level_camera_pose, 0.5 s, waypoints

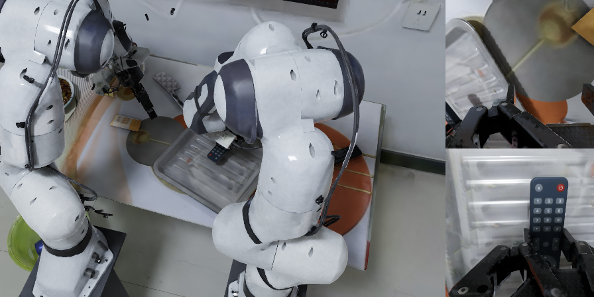R 7 1063 762, -5 100 1, -81 -4 58, 38. L -221 1056 877, 36 88 -31, -36 44 82, 75. Camera 1136, 0 82 57, 100 0 0
R502766440495600501419496558038 L445764469536588469464544582075

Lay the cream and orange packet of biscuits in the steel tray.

R500779441500600500418500558000 L436763470523594475484529594076
